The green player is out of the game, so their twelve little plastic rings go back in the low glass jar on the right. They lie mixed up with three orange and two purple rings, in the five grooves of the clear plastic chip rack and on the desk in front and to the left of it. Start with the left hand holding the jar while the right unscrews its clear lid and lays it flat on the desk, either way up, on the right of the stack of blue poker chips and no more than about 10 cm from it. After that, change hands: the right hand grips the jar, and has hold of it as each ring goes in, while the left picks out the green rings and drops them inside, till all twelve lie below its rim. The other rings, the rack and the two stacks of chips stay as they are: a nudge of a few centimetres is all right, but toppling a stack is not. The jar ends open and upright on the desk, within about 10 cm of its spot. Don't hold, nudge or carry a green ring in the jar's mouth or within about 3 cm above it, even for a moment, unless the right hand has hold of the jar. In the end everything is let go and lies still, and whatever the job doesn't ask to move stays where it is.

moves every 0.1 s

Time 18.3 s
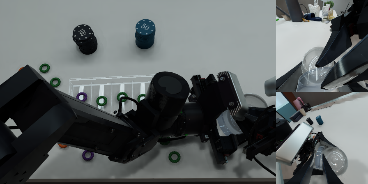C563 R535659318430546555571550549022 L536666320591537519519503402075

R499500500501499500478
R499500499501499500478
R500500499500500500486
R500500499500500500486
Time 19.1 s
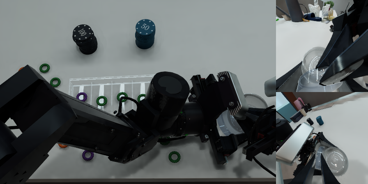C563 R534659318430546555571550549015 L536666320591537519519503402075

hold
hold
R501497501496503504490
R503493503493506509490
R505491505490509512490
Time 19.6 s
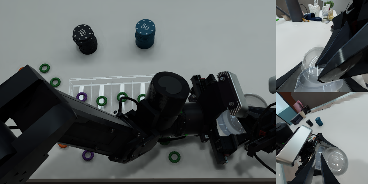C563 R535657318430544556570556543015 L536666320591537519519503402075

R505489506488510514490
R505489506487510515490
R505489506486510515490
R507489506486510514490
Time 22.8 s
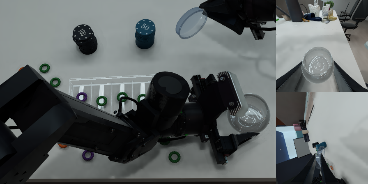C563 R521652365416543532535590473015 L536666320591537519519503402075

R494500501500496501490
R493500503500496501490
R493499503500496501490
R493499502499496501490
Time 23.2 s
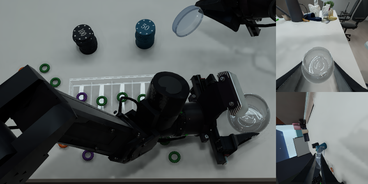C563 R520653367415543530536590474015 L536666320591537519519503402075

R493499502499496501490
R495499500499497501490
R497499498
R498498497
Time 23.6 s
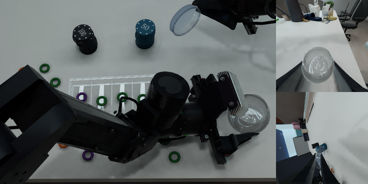C563 R519653368414543529536590474015 L536666320591537519519503402075

R498498497
R498497497
R498497497
R499498498
hold
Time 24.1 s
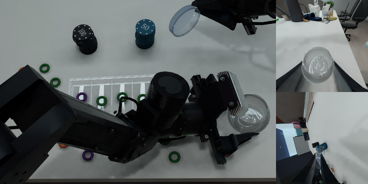C563 R518653368414542527536590474015 L536666320591537519519503402075

hold
hold
hold
R495507501500500499490
R490515502500500498490
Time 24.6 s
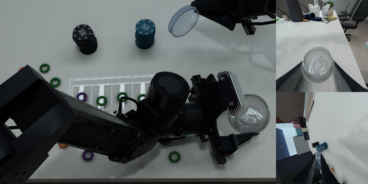C563 R517654367413542526536590474015 L536666320591537519519503402075

R487521503499500496490
R488522505499501495490
R491518506500502496490
R493515505500502497490
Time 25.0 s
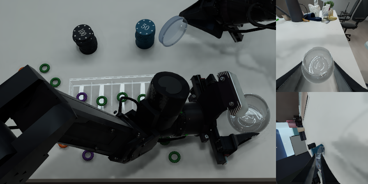C563 R513661367415546525540588473015 L536666320591537519519503402075

R497511504
R500508504
R502506504500502498514
R502506502499501497509
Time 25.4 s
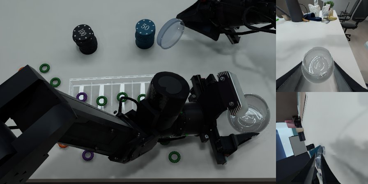C563 R512663368415547525541587473020 L536666320591537519519503402075

R504508501498501493516
R505511500496501489508
R508514498495502485511
R510516496494501484507
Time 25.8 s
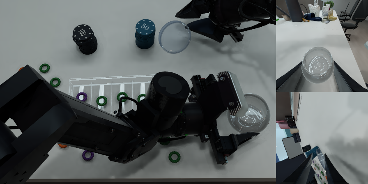C563 R513665368422558523551581470036 L536666320591537519519503402075

R514513495495500486508
R518510493496500488505
R521504493502495490508
R521499493506492493506
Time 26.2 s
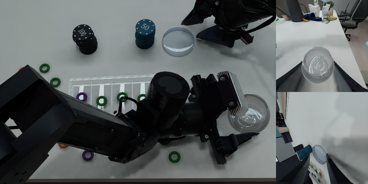C563 R519668365429568518562573471046 L536666320591537519519503402075

R516494496507492496500
R516488495510489497509
R518484491512485497509
R513487493509489498505
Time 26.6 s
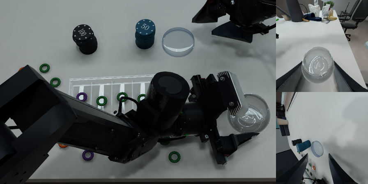C563 R524664364429568516567573487055 L536666320591537519519503402075

R507494497504496499500
R502501497
R500500497
R500499498
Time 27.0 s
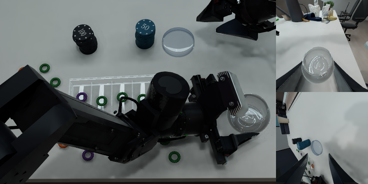C563 R527663364429568517568573492056 L536666320591537519519503402075

R500499498
hold
hold
hold
hold
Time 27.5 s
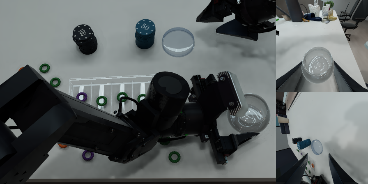C563 R527663364429568516568573492056 L536666320591537519519503402075

R509496494505495500505 L500500500500500500514
R517491489511491501505 L500500500500500500514
R521487487516487503508 L494491499500500500512
R522485489519486503506 L488482497
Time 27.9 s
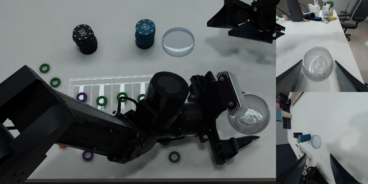C563 R533660360426565517567574507064 L535665320591538519519503402087

R519487489519485503508 L482473497500501502500
R516488488519484503505 L481470496500503504500
R515490487519484503506 L479481492500506511500
R515491486520484503500 L479492488500508517500
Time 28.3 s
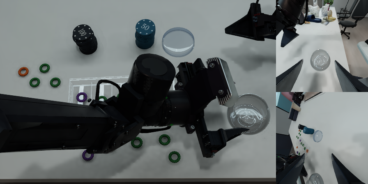C563 R540656356421559516560572535072 L529654319588544517516505401087

R514492485520484503507 L479501486501509521490
R514493485520484503505 L479505485501509521490
R513495484519484503506 L479507486501509522487
R513496482518484504500 L480508487501508522493
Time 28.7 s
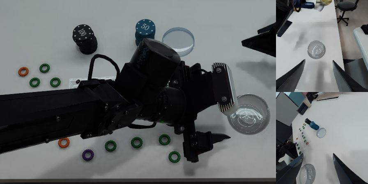C563 R545654351416553514549562562080 L523654315576565509504509400074

R512497480518484504507 L480506487502509521490
R511497479518484504505 L480506487502509521493
R510498479518484503505 L480505488502509521490
R510499478518484504500 L480504488502509521494
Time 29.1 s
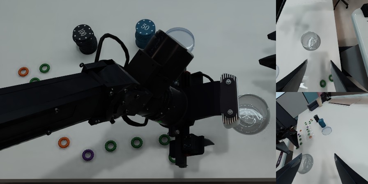C563 R549653345413548508533547582087 L518654312558581504491511401062

R510501477518484504500 L480505488501509522491
R509502476518484504500 L479508487501508522493
R508502474518484504500 L478508486501508522490
R508502472517484505500 L477507487501508522493
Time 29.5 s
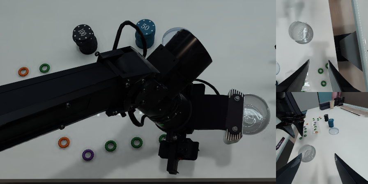C563 R553653338410544501514527595087 L513655308536593502478510403050

R506504469516486505500 L477508488500508522490
R504504469514488504500 L478509488500508521493
R502503477509492503500 L483507490500506515500
R500503482503496502500 L484508491500505514492
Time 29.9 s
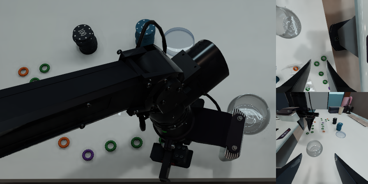C563 R554654329409541496500510599087 L508657305516599501469506405041

R499505482 L485509493500505514492
R499505483 L486510492500505514495
R501503489 L488507493500504510500
R501502495 L491507496500502506500
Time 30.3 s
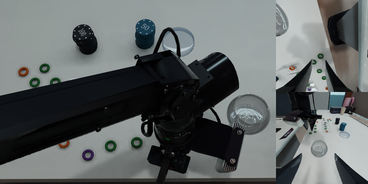C563 R553655324409540495499510599087 L506659303504600502464503407035

R501502497 L493507497499501505500
R501502498 L493510497499501505500
R501502498 L493510496499502505500
R501501498 L494509496499502504500
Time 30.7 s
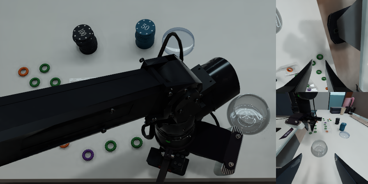C563 R553655324409541495499510599087 L505662303501600502462502407035

R501501498 L494508497499502504500
R500501498 L495506497499501503500
L495503497
L495502497
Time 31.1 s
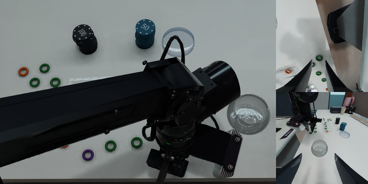C563 R554655324409541495499511599087 L505663303499600502462501408035

L495502497
L496502497
L496501498
L496501498
L497501498
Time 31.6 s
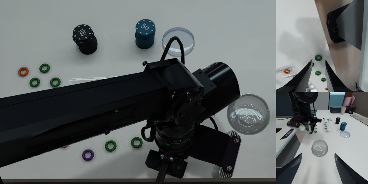C563 R553655324409541494499511599087 L504663303498600501462501408035

L498501499
hold
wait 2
R493507500 L502502501
R485514501 L504503502
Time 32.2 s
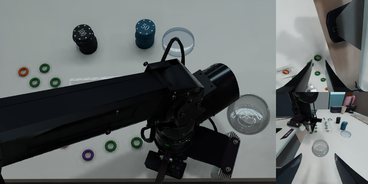C563 R552657323409541494499513599087 L504664302497600501461500408035

R480519503 L504506502
R480517506502502501500 L504507502
R484512506503502502500 L503507502
R486507507503502502500 L502505501
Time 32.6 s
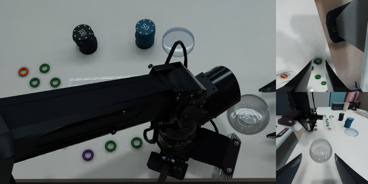C563 R546664322409542493498513599087 L505667303497600501461499408035

R488504506502501502500 L502503501
R489503505502501502500 L502502501
R490502505502501502500 L502502501
R492500505502501502500 L502502501
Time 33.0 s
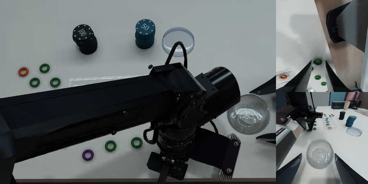C563 R542668323410542493499513599087 L505667303497600501461499408035

R493499505502501502500 L502502501
R493499504502501503500 L502502501
R492499504502501503500 L502502501
R492498504503501503500 L502502501
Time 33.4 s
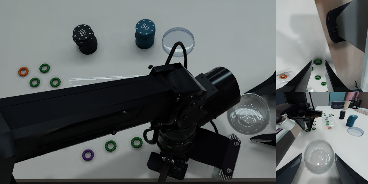C563 R540669323410542494499513599087 L505667303497600501461499408034

R494497504502501502500 L502502501
R497495504502500502500 L502502501
R498494504502500502460 L502502501501500500466
R499495503502500502460 L502502501501500500466
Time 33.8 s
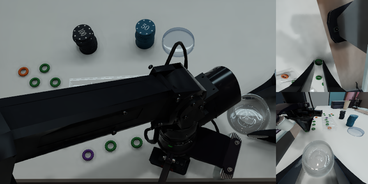C563 R539670323410542494500513599074 L505667303497600502461501408021

R499495503502500502460 L500502499499500500480
R498495503502500502460 L500502499499500500481
R498496502502500502460 L500502498499500500481
R499496502 L500501498499500500481
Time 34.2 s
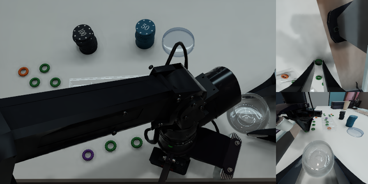C563 R539669324409542495500512599074 L505667303497600502461501408020

R499497501 L500501499
R499497501 L500502499
R500498501 L500502498
L500501498
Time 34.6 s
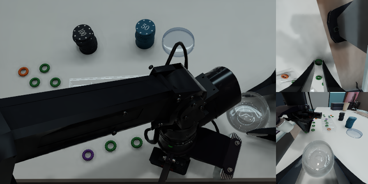C563 R539669324409541495500512599074 L505667303497600502461501408020

hold
L500501499
L500501499
L500501499
L500491498
L500480498
L501467499498498495490
L502459500498497490490
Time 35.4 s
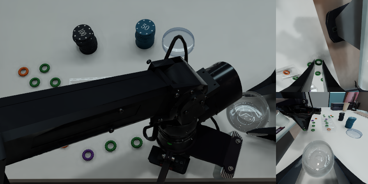C563 R539668324409541495500511599074 L505661302499600499462499408020

L507457503497496484490
L511460506496495481490
L520471509495494479490
L528479513495494478490
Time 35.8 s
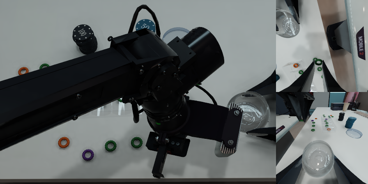C563 R539668324409541495500511599074 L508651305521598494468501405020

L532487515495494477490
L533490516495494477490
L534492516495494478490
L534493516495494478490
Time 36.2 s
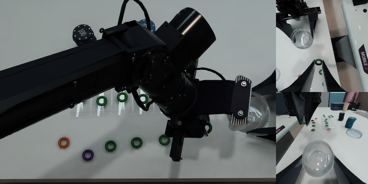C563 R539668324409541495500511599074 L518650310545589490476502403020

L536492518496494478490
L538491519496495479490
L536493518497497485490
L531494516499498491490
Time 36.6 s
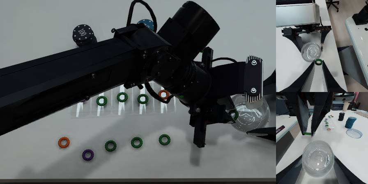C563 R539668324409541495500511599074 L528652316561578489482500402020

L525493514500499494490
L518497509500499496490
L513500506501500497490
L510500505
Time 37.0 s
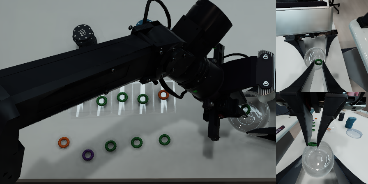C563 R539668324409541495500511599074 L533655319563577489482500402020

L510498505501500497490
L509497506501500497490
L509497505502500497490
L508497504501500497490
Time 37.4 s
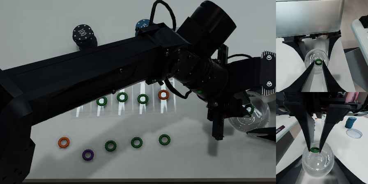C563 R539668324409541495500511599074 L536657320563577489482500402020

L506496504
L504496503501499498514
L503497502501499499507
L502497502501500499505
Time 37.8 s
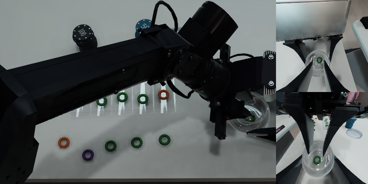C563 R539669324409541495499511599074 L537657321564576489482501402028

L501497501
L501496502
L501496502
L500497501
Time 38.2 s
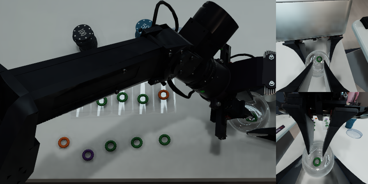C563 R539669324409541495499511599074 L537657321564576489482501402027

L500496501
L500497501
L500497501
L500497501
L500498501
L500498501
L500498501
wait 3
L492491498
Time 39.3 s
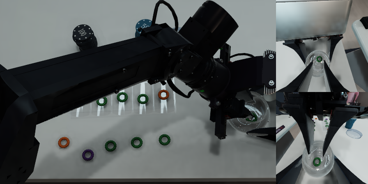C563 R539668324409541495499511599074 L537657321564576489482501402027

L483483496
L474486494500496505500
L470495492499494511500
L469507491499491517500
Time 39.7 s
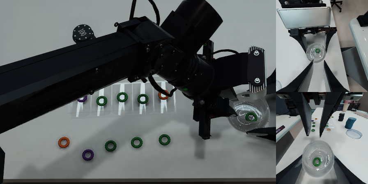C563 R539668324409540495499511599074 L527651319559581493487501401027

L470511491498490520500
L472512492498490520506
L473510493499490520506
L474508494500489520505
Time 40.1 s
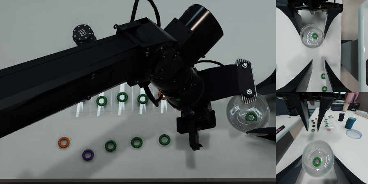C563 R539668324409540495499511599074 L518654316537593497498497400033

L474507494500489520500
L473508494499489519500
L472509494499489520500
L472511493499489519500
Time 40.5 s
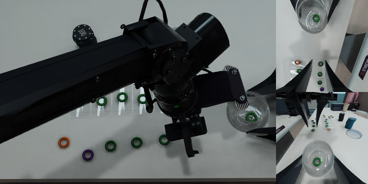C563 R539668324409540495499511599074 L510655314516599500511499401034

L474513493499491517500
L478512494499492514500
L483513496499495510500
L488514496499497507500
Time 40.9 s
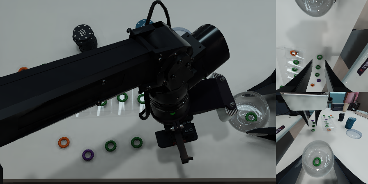C563 R539668324409540495499511599074 L504658312502600500518500402034

L490514496499498505500
L492512497500498504500
L493511499500498503500
L494510500
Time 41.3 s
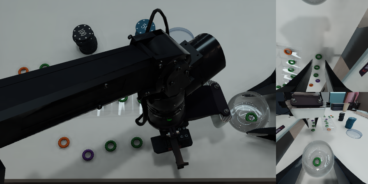C563 R539668324409541495499511599074 L501661311499600500520500402034

L494510499
L495508499500498502500
L497504500
L498502501
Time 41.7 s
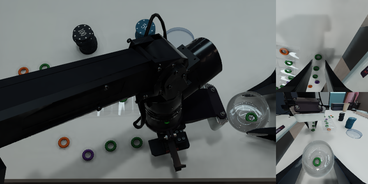C563 R539668324409541495499511599074 L500663311498600499520499402034

L498502501
L498502501
L498502500
L499502500
hold
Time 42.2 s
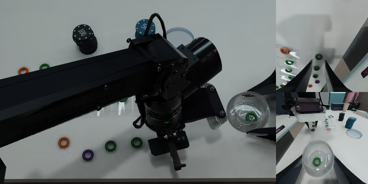C563 R539668324409541495499511599074 L500663311497600499521500402034

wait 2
L501503500
L504505501
L503507501
L503507501
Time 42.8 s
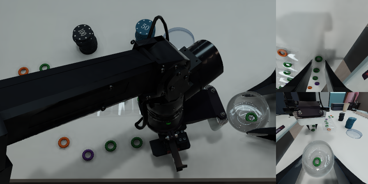C563 R539668324409541495499511599074 L500665311497600499522500402034

L502507501
L500507500
L500506500
L500505500
